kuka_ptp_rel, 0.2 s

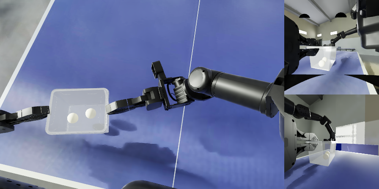R joints -86 -13 123 -72 -146 40 51, 294 190 149, -47 89 -1, 1 0 -100, 9. L joints 1 107 -58 -90 -57 -29 87, 242 397 148, 47 -88 -2, -1 1 -100, 9. Camera 148 47 752, 34 8 -94, 22 -98 0

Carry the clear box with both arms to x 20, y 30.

R: PTP_REL {A1 1.09, A2 0.73, A3 0.21, A4 1.52, A5 0.90, A6 -0.09, A7 0.85}
R: GRIP(2.3)
L: PTP_REL {A1 0.31, A2 -1.77, A3 0.67, A4 1.51, A5 -0.76, A6 -0.26, A7 -0.26}
L: GRIP(2.1)
